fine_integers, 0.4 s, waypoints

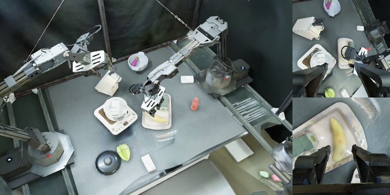R -54 -43 73, -5 -3 -100, -50 87 0, 40. L 67 130 318, 12 -60 -79, -48 -73 49, 54. Camera -617 302 1005, 55 -29 -78, -46 -89 0
-5401,-4343,7271,7899,-29807,278,3963,6687,13018,31771,24500,-5797,3532,5392

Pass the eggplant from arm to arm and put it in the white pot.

5216,-2719,8700,1992,-31064,-284,3871,6683,13020,31765,24492,-5789,3522,5414
